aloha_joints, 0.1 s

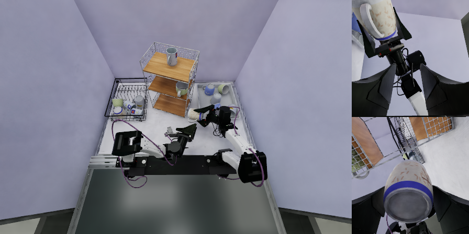R joints 6 58 28 3 -35 88, 276 -151 188, 66 65 -38, -43 -8 -90, 80. L joints -88 98 42 68 -66 -87, 154 -108 252, 92 -38 7, -1 14 99, 44. Camera -181 -1 956, 50 0 -87, -1 -100 -1
[-1.540, 1.705, 0.733, 1.188, -1.146, -1.523, 0.49, 0.107, 1.017, 0.482, 0.054, -0.614, 1.531, 0.88]

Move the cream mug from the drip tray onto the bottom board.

[-1.530, 1.752, 0.695, 1.210, -1.118, -1.546, 0.49, 0.134, 0.942, 0.451, 0.205, -0.647, 1.557, 0.43]
